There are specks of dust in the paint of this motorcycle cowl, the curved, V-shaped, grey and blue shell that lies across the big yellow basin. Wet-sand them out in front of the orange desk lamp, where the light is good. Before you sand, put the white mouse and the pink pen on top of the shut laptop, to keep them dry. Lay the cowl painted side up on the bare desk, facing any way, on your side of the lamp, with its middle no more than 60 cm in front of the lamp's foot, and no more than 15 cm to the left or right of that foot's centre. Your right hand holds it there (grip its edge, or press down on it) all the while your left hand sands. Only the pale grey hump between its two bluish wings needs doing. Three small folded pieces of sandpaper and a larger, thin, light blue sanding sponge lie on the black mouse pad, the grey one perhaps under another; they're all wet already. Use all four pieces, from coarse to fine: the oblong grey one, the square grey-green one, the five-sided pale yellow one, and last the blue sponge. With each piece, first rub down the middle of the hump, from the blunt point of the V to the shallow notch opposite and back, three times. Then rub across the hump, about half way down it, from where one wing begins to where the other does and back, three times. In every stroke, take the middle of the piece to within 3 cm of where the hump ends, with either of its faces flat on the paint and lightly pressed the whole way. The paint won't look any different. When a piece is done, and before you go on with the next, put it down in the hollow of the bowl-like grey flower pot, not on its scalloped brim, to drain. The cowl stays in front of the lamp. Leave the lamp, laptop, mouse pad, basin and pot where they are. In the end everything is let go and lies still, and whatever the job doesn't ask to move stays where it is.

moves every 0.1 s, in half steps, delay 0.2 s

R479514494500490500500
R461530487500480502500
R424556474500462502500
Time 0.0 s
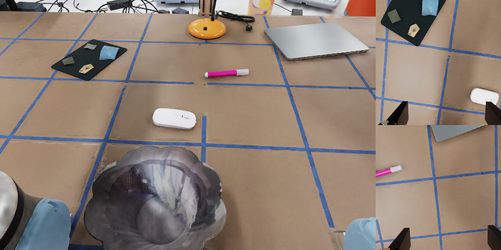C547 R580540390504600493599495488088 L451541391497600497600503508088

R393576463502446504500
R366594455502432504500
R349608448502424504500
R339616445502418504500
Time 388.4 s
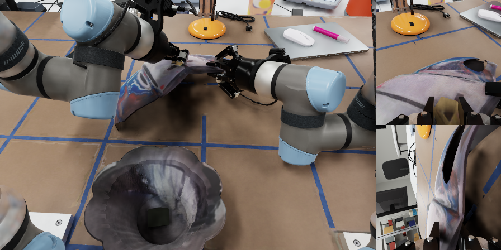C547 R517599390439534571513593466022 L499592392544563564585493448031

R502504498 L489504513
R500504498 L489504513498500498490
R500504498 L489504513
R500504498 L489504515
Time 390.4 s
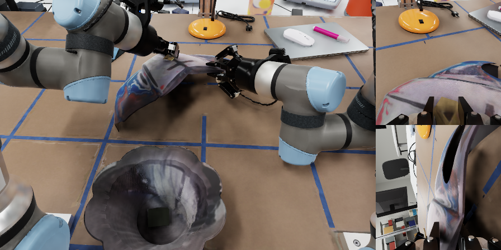C547 R517599390439534571513593466022 L493594401546565561585487449031

R500504498 L484508521
R500504498 L484508523496500496490
R500504498 L482508524494500497490
R500504498 L482510524494500497490
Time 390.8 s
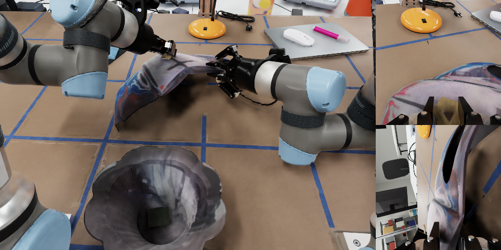C547 R517599390439534571513593466022 L491595404547565560585484449031

R502504498 L486508519494500497490
R502504498 L484508519494498497490
R500504498 L484508521494498497490
R500504498 L484508519494498497490
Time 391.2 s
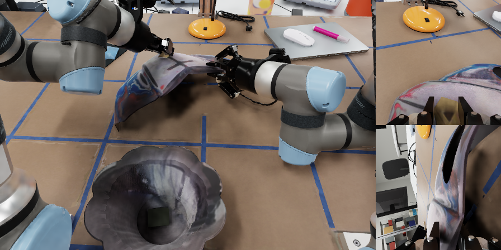C547 R517599390439534571513593466022 L490596406549565558585482450031

R500504498 L484510521492500495490
R500504498 L484510523489500493490
R502504498 L486510519492500495490
R500504498 L486510521489500493490
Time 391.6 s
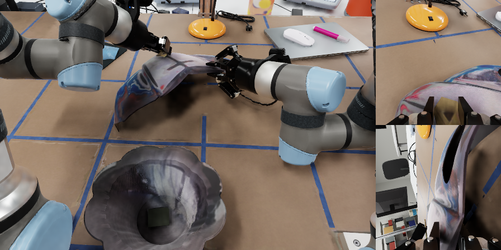C547 R517599390439534571513593466022 L488597409549566556584479451031

R500504498 L484512521489500493490
R500504498 L487510517491500493490
R502504498 L486510519489500493490
R500504498 L486512519487500491490
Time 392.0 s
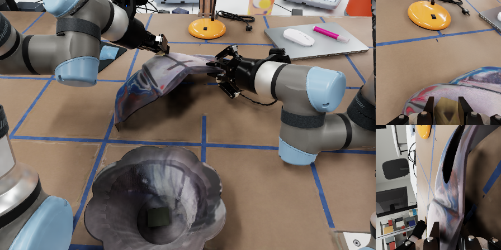C547 R517599390439534571513593466022 L486598411551567554584475452031

R500504498 L487512517489498493490
R500504498 L486512519487498491490
R502504498 L482516524483498489490
R500504498 L484514521485500489490
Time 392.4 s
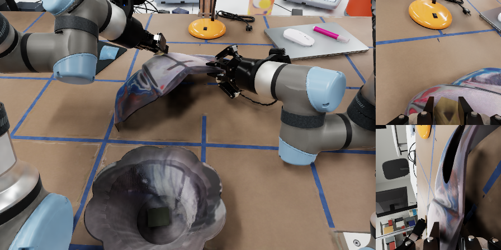C547 R517599390439534571513593466022 L485599412553567552583472452031

R500504498 L485512517485500491490
R500504498 L487510515487500491490
R502504498 L489510513487500493490
R500504498 L491508511492500495490
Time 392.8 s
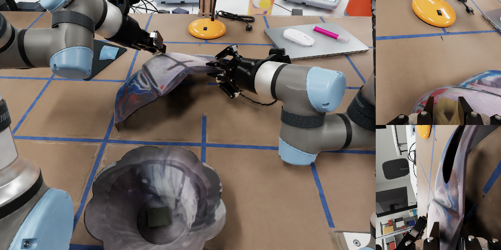C547 R517599390439534571513593466022 L484600415556568548582465454031

R500504498 L491510511492500495490
R500504498 L493510511492500495490
R502504498 L493512511492500495490
R500504498 L493512509492498495490
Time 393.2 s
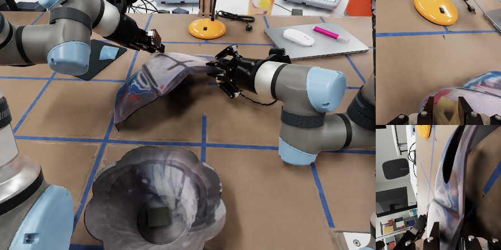C547 R517599390439534571513593466022 L483601416557568545581461456031

R500504498 L493512509494498495490
R500504498 L493512507494498497490
R502504498 L493510507494500497490
R500504498 L493510507494500497490
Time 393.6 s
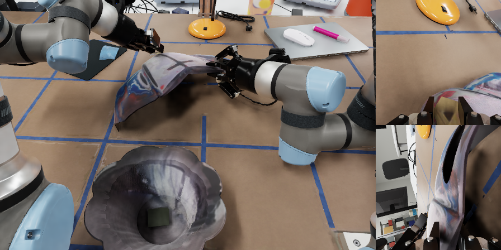C547 R517599390439534571513593466022 L482602418559568543580458457031

R500504498 L494508504494500497490
R500504498 L494508504496500496490
R502504498 L494506504
R500504498 L494506504496500498490
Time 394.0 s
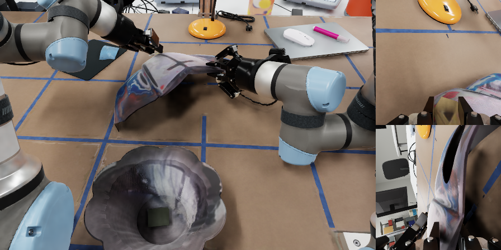C547 R517599390439534571513593466022 L481603418560568541579456458031

R500504498 L494506504
R500504498 L494506504496500498490
R502504498 L494506504496500498490
R500504498 L494506504496500496490
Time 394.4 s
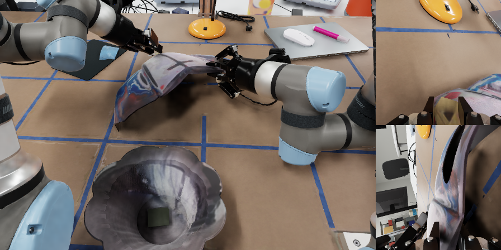C547 R517599390439534571513593466022 L481603419561568541579454459031

R500504498 L494506504496500496490
R500504498 L496504504
R502504498 L498504502
R500504498
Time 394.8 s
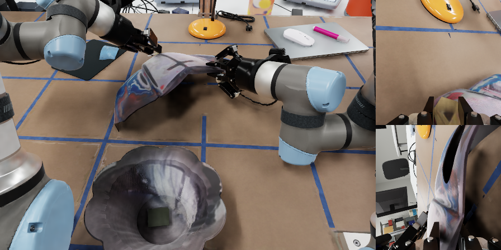C547 R517599390439534571513593466022 L480604419561568539578453460031

R500504498
R500504498
R502504498
R500504498
R500504498
R500504498
R502504498
R500504498 L500500500
R500504498
R500504498
R502504498 L500498498496500498490
R500504498 L502494496494500497490
R500504498 L505490492494500497490
R502504498 L509486485
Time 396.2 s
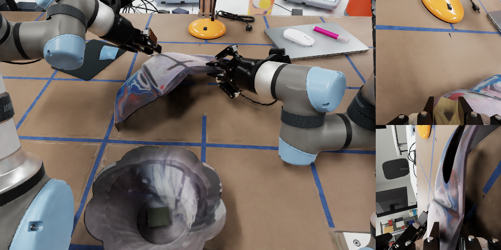C547 R517599390439534571513593466022 L480604420562568539578452460031

R502504498 L513482483500500500490
R500504498 L514482479504500504490
R500504498 L514484481506500503490
R500504498 L514486479511500507490
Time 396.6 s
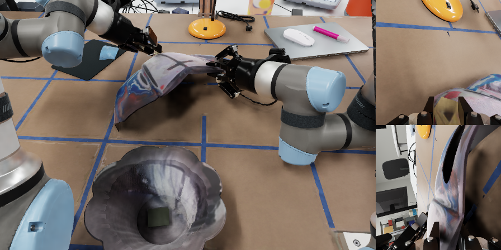C547 R517599390439534571513593466022 L481603418563568537578450461031

R500504498 L516488479513500509490
R502504498 L518488474515500511490
R500504498 L518486474517500511490
R500504498 L516490477513500509490
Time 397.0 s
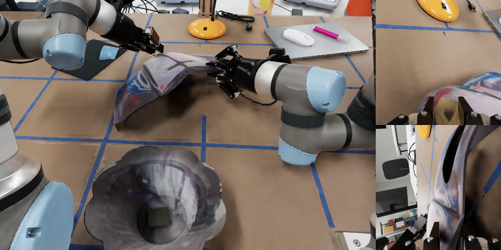C547 R517599390439534571513593466022 L482602416561569540579454459031

R500504498 L516490477513500509490
R502504498 L518488472515500511490
R500504498 L520488472515500511490
R500504498 L522488470515502511490
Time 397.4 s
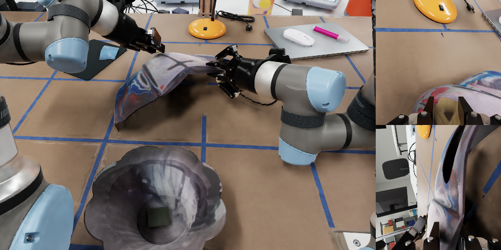C547 R517599390439534571513593466022 L483601415559569543580458458031

R500504498 L522490470513502509490
R502504498 L518494474511502507490
R500504498 L518494474511502507490
R500504498 L518494474511500507490
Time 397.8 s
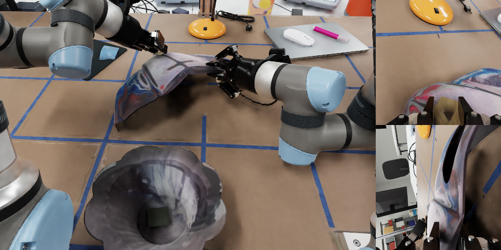C547 R517599390439534571513593466022 L485599412555568548582465455031

R500504498 L518494474509500507490
R502504498 L518494474509500507490
R500504498 L520492470511500507490
R500504498 L523490466513500509490
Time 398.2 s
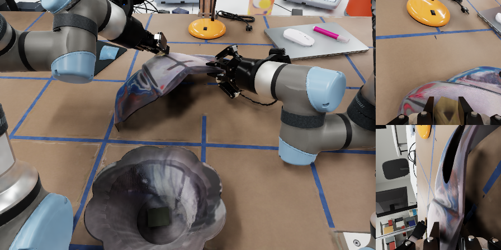C547 R517599390439534571513593466022 L487598410554568550583469453031

R500504498 L525490464511500507490
R502504498 L523492466509502507490
R500504498 L525490464511502507490
R500504498 L521492468509502507490
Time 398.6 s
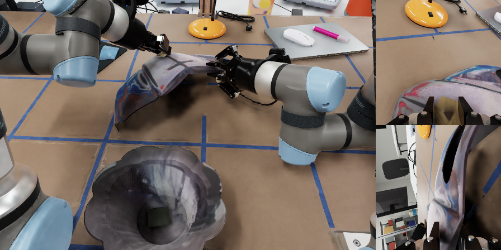C547 R517599390439534571513593466022 L488597408552567553584473453031

R500504498 L520494470508500505490
R502504498 L520496472506500505490
R500504498 L520494470506500505490
R500504498 L518496472506500505490
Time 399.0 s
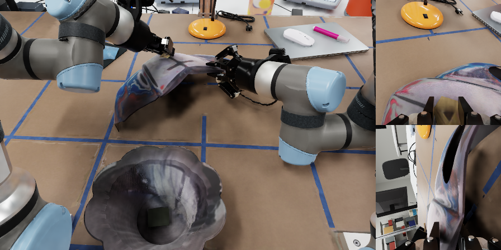C547 R517599390439534571513593466022 L491596404550566556584477451031

R500504498 L518496472506500505490
R502504498 L518496472506500505490
R500504498 L518496470506502505490
R500504498 L518496472504502504490
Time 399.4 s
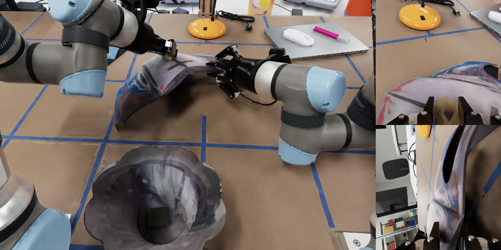C547 R517599390439534571513593466022 L493595402548566558585481451031

R500504498 L518496472
R502504498 L520496470504502504490
R502504498 L522498470
R502504498 L521498468
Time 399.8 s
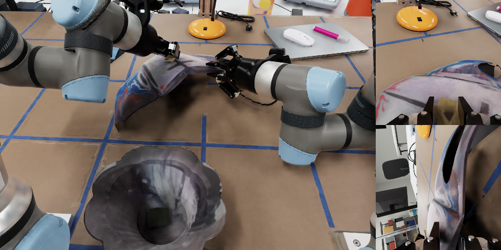C547 R517599390439534571513593466022 L494594399547565559585484450031

R502504498 L521498468
R500504498 L521498466504500504490
R500504498 L519498468
R500504498 L519498468504500504490
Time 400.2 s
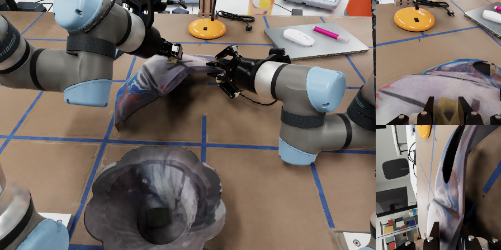C547 R517599390439534571513593466022 L496594397547564560585485449031

R502504498 L521498466
R502504498 L521496468504500504490
R500504498 L518498472504500504490
R502504498 L516498475504502504490
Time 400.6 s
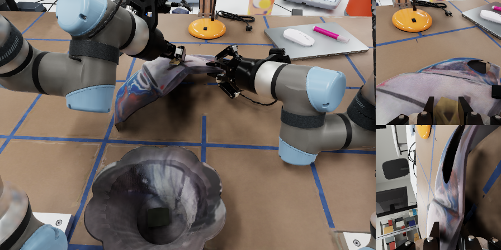C547 R517599390439534571513593466022 L498593394546564562585488449031

R502504498 L516498475504502506490
R502504498 L516498477506502505490
R500504498 L516498475506502505490
R500504498 L518498472506502505490
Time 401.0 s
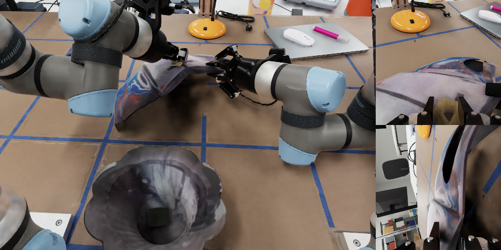C547 R517599390439534571513593466022 L499593392545563563586489449031

R500504498 L516498475506502505490
R502504498 L512500479504500504490
R502504498 L511500483504500504490
R502504498 L509502485
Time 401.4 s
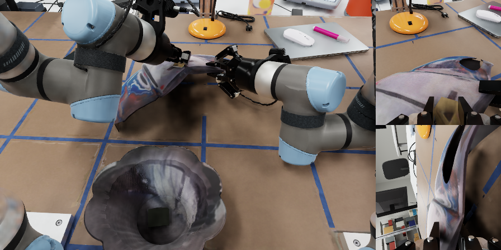C547 R517599390439534571513593466022 L501592390544563564586493449031

R502504498 L509502487
R500504498 L507502487502500502490
R500504498 L507502489502500502490
R500504498 L507502489
